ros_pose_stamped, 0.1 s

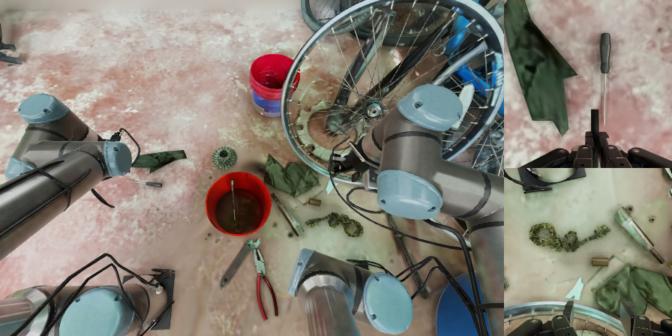R 306 -284 209, 7 0 -100, 23 97 1, 55. L 412 431 73, -1 1 -100, -99 17 1, 9. Camera 83 0 758, 42 -4 -91, -4 -100 3
right_pose: {position: {x: 0.3060, y: -0.2842, z: 0.2090}, orientation: {x: 0.116, y: 0.993, z: 0.002, w: 0.033}}
right_gripper: {position: 0.0546}
left_pose: {position: {x: 0.4118, y: 0.4309, z: 0.0729}, orientation: {x: -0.645, y: 0.765, z: 0.005, w: 0.000}}
left_gripper: {position: 0.0088}

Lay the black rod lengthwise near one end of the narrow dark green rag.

right_pose: {position: {x: 0.2873, y: -0.2630, z: 0.1135}, orientation: {x: 0.133, y: 0.991, z: 0.000, w: -0.002}}
right_gripper: {position: 0.0555}
left_pose: {position: {x: 0.4546, y: 0.3872, z: 0.0759}, orientation: {x: -0.761, y: 0.649, z: 0.005, w: -0.001}}
left_gripper: {position: 0.0000}
